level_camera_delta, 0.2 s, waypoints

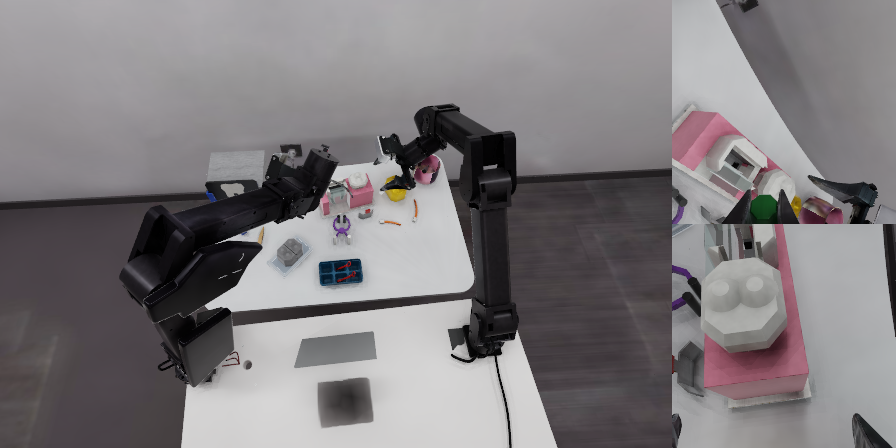R 111 842 587, -72 68 -14, -16 3 99, 85. L -58 719 502, 4 67 74, 39 -69 60, 11. Camera 931, -1 89 46, 100 2 0

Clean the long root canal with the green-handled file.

R469540490506486497501 L472502523491452505489
